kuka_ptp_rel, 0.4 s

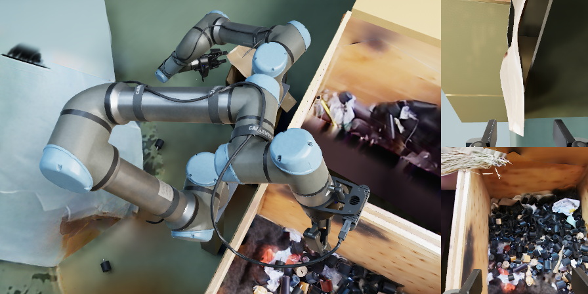R joints -74 -54 -110 -79 83 16, 370 -299 1365, 50 -2 -87, -4 -100 0, 87. L joints 79 -206 -33 -107 32 -106, -390 672 444, 68 72 -14, -5 -15 -99, 60. Camera 238 -588 2197, -20 38 -90, 89 46 0

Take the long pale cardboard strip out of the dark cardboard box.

L: PTP_REL {A1 -1.51, A2 0.85, A3 -2.77, A4 2.56, A5 -1.48, A6 -0.75}
L: GRIP(60.4)
